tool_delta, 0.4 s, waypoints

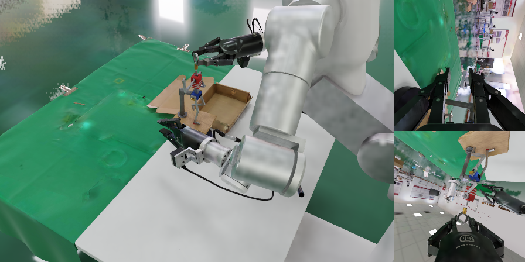R 7 636 1042, -91 1 -41, 40 29 -87, 36. L -112 806 888, -63 27 73, -16 -96 22, 30. Camera 1033, 0 68 73, 100 0 0

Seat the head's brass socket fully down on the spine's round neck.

R506502500499500500487 L500499500500500500499
